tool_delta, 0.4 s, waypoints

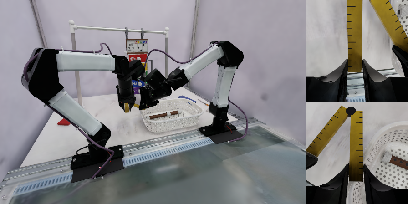R -55 325 678, -66 50 56, 70 13 70, 22. L -129 315 637, -12 83 54, 98 0 21, 22. Camera 456, 0 40 91, 100 0 0

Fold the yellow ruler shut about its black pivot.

R505494499503502503478 L503498500502502499478
